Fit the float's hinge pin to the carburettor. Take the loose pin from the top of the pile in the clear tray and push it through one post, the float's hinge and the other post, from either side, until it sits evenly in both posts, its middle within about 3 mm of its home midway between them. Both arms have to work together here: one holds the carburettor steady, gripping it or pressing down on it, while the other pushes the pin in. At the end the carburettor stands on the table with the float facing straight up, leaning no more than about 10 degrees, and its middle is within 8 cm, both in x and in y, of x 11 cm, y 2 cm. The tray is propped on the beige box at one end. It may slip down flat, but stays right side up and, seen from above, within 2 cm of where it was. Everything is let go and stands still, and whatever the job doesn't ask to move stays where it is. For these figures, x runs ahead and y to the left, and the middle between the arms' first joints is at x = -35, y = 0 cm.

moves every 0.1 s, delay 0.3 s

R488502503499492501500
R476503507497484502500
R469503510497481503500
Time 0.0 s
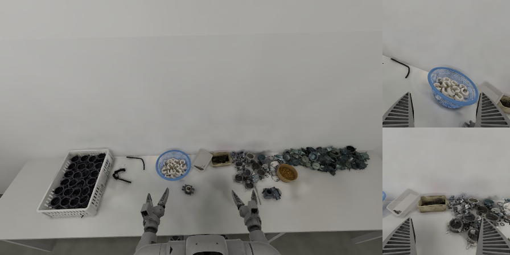C547 R579768364501536593600498500119e560729203 L447765362499534594593467513119e466727198

R467501511497481502500
R467503511497481500495
R467503512498481500495
R466504512498481499495
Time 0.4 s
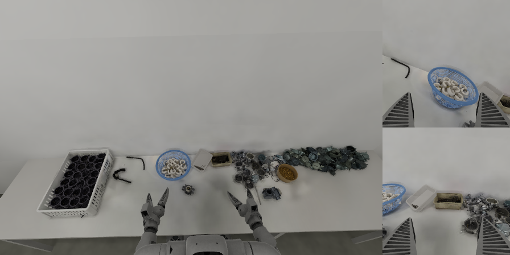C547 R569770366478541589597502524119e569738209 L447765362499534594593467513119e466727198

R466504512498481497500e550525541
R465504512498481496500e551521546
R465505512497481495500
R478503508498488496500
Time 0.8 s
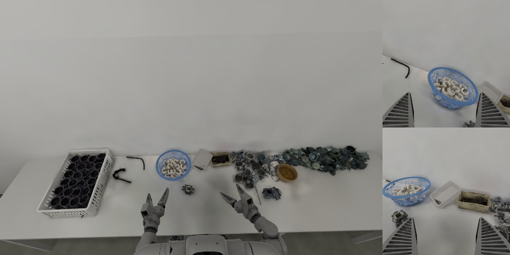C547 R555773370456545578588502548112e585749222 L447765362499534594593467513119e466727198

R479502509499489495494
R469506508497486494494
R478503508499490495500
R480502510499490494500
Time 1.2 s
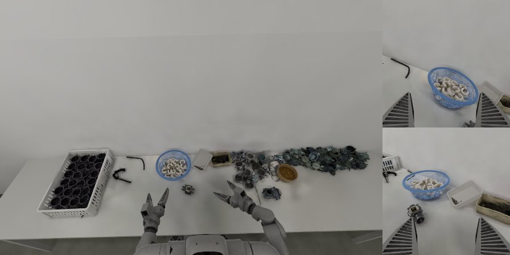C547 R543775372444550566576499565109e599755239 L447765362499534594593467513119e466727198

R472507510497487492500
R480502511498490493500
R481501513499492492494
R472506511497490490494
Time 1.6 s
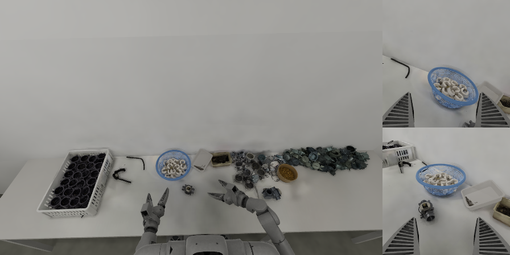C547 R531779374438558553563496577106e607757257 L447765362499534594593467513119e466727198

R482501514498492492500e511491559
R485499518499493491500e505487564
R477507515496492488500
R484498517499495491500
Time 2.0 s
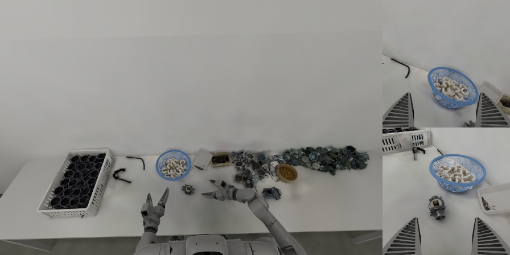C547 R521781377439567542552494585100e611755281 L447765362499534594593467513119e466727198

R489495525500496489495
R477507516495493487495
R489499525498496489500e498451567
R488495531499497487500e484447569
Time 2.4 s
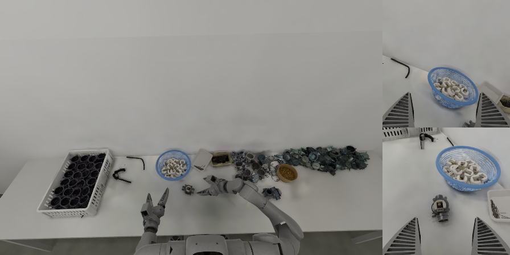C547 R510787376443577530541495591098e611746306 L447765362499534594593467513119e466727198

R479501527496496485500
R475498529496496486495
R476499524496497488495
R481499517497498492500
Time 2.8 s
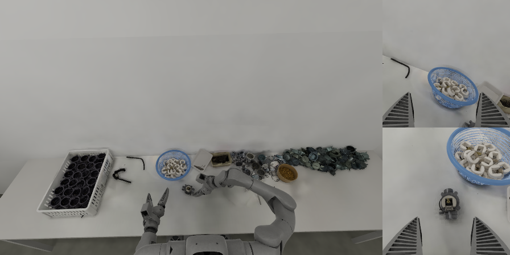C547 R505794378456588519534497594095e606732327 L447765362499534594593467513119e466727198

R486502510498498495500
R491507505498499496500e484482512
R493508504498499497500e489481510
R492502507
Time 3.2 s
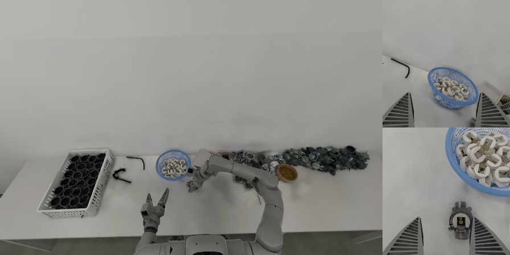C547 R496796385470595511530498595090e589717345 L447765362499534594593467513119e466727198

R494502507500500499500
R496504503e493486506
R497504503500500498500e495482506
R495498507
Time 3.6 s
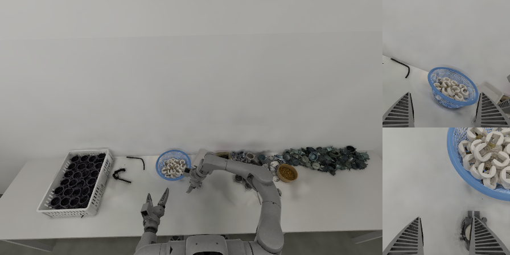C547 R494800385473596508529500596090e585712348 L447765362499534594593467513119e466727198

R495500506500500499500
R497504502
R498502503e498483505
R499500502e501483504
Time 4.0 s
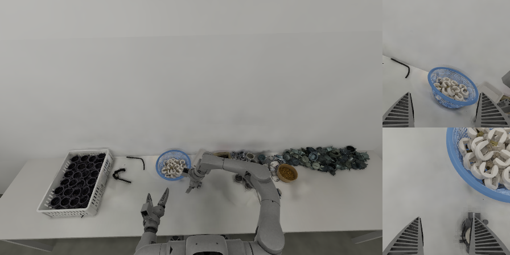C547 R493802386475597507529500596090e583708349 L447765362499534594593467513119e466727198

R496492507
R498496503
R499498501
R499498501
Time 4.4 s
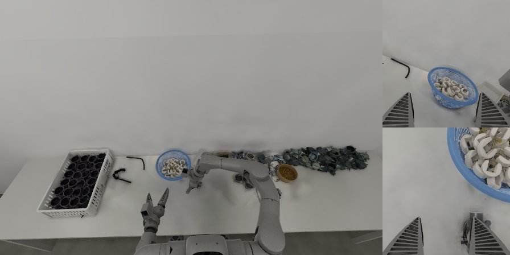C547 R493803386476597507529500596090e582705350 L447765362499534594593467513119e466727198

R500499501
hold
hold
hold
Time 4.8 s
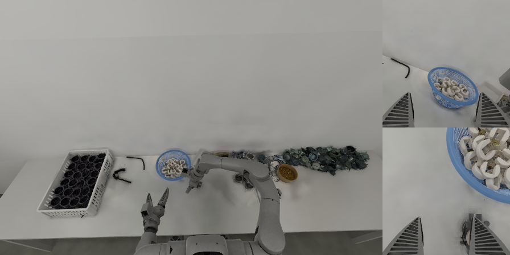C547 R493803386476597508529500596090e583704350 L447765362499534594593467513119e466727198

R511500510
R521500518
R524500522
R515499514e507486501
R512499512e505486501
R510496513
R511498513
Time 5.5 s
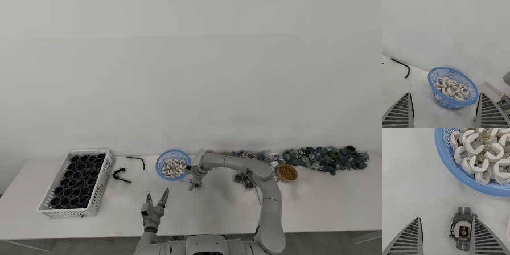C547 R500804392476597507529500596090e586702350 L447765362499534594593467513119e466727198

R510500510
R509501508
R508501506
R507500505
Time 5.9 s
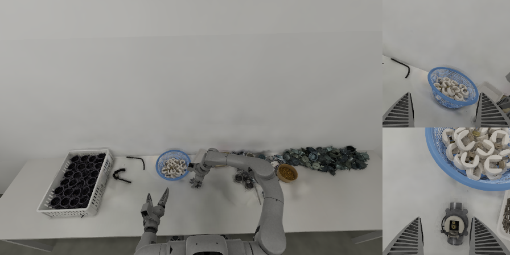C547 R503802396475597507529500596090e588699350 L447765362499534594593467513119e466727198

R506500505e501493501
R506501505e501493501
R503498504
R503499503
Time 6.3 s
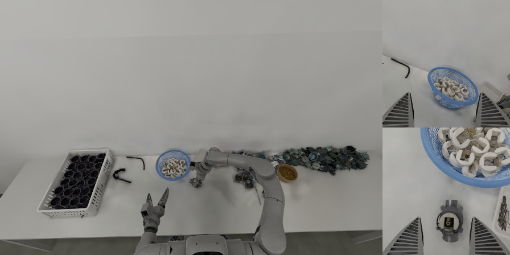C547 R506803398476597508529500596090e589698350 L447765362499534594593467513119e466727198

R503501502
R503501502
R502501501
R502501501
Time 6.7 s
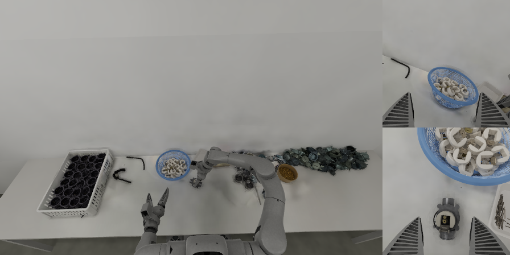C547 R506802399475597507529500596090e589696350 L447765362499534594593467513119e466727198

R502501501
R502501501
hold
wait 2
R499511500500502500500
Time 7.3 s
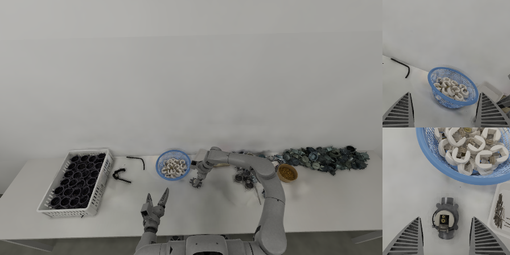C547 R507802400475597507529500596090e589697350 L447765362499534594593467513119e466727198

R498521501500504500500
R495527498499504500500
R492527497499503500500
R491527497
R491527496
